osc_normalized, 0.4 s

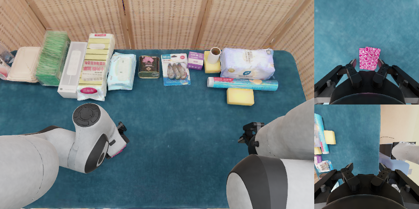R 327 -247 316, -2 2 -100, -100 1 3, 85. L 414 156 34, 0 0 -100, -70 71 0, 72. Camera 252 -32 860, 37 2 -93, 4 -100 -1

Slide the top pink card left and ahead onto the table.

[0.000, 0.000, 0.000, 0.000, 0.000, 0.000, -1.00, 0.008, 0.002, -0.076, 0.000, 0.000, 0.000, -0.69]
